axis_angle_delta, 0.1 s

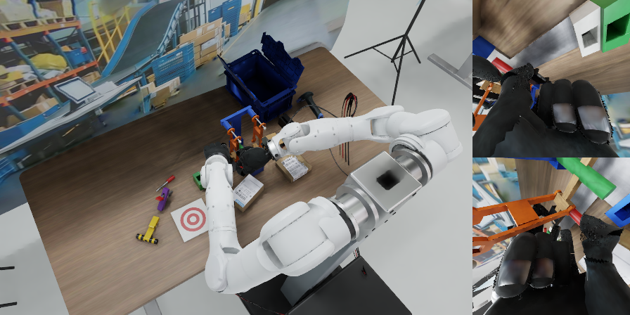R 416 48 79, 38 8 -92, -23 -95 -18, 21, tips -11 -124 189, -9 -162 190, -19 -128 102, 4 -122 105, 16 -120 95. L 478 97 74, -4 -40 -92, 100 -5 -2, 31, tips -20 111 195, -21 160 198, -21 118 118, -1 114 120, 10 115 110. Camera -109 453 1187, 43 -31 -85, -58 -81 0

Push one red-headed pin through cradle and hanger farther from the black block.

right position: -1.9 0.2 2.8; rotation: 0.81 -0.06 0.59 0.4; gripper: 2.4; thumb: 0.0 0.0 0.0; index: 0.0 0.0 0.0
left position: 0.0 0.0 0.0; rotation: -0.07 -0.66 -0.75 0.1; gripper: 1.7; thumb: 0.0 0.0 0.0; index: -0.1 0.1 0.0; ring: 0.0 0.0 0.0; little: 0.0 0.0 0.0
